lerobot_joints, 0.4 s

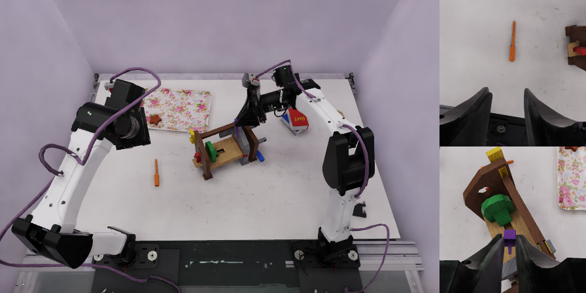R joints 17 113 98 -44 -67 -43, 374 -40 202, -7 94 -34, 97 -1 -22, 11. L joints -19 74 89 -75 -16 -28, 255 250 263, 54 10 -84, 22 -98 2, 38. Camera -189 24 952, 53 -1 -85, 0 -100 0
{"right_j1.pos": 16.8, "right_j2.pos": 113.2, "right_j3.pos": 97.7, "right_j4.pos": -44.1, "right_j5.pos": -67.2, "right_j6.pos": -43.1, "right_grip.pos": 13, "left_j1.pos": -19.4, "left_j2.pos": 74.1, "left_j3.pos": 88.6, "left_j4.pos": -75.3, "left_j5.pos": -16.0, "left_j6.pos": -27.9, "left_grip.pos": 44}

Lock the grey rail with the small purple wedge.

{"right_j1.pos": 16.4, "right_j2.pos": 111.2, "right_j3.pos": 99.5, "right_j4.pos": -37.6, "right_j5.pos": -68.6, "right_j6.pos": -45.2, "right_grip.pos": 0, "left_j1.pos": -34.6, "left_j2.pos": 82.1, "left_j3.pos": 94.6, "left_j4.pos": -81.9, "left_j5.pos": -25.4, "left_j6.pos": -46.6, "left_grip.pos": 44}
